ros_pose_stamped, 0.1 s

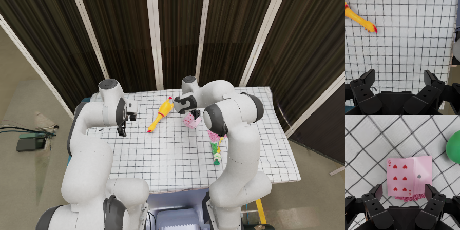R 543 -104 54, -7 -7 -99, -64 -76 10, 73. L 326 257 298, 0 0 -100, -100 0 0, 85. Camera -198 30 1210, 54 -1 -84, -3 -100 0
right_pose: {position: {x: 0.5430, y: -0.1044, z: 0.0541}, orientation: {x: 0.939, y: -0.341, z: -0.021, w: 0.045}}
right_gripper: {position: 0.0735}
left_pose: {position: {x: 0.3262, y: 0.2567, z: 0.2980}, orientation: {x: 0.707, y: -0.707, z: -0.002, w: 0.002}}
left_gripper: {position: 0.0849}

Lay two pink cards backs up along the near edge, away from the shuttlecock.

right_pose: {position: {x: 0.5485, y: -0.1053, z: 0.0340}, orientation: {x: 0.939, y: -0.339, z: -0.018, w: 0.051}}
right_gripper: {position: 0.0743}
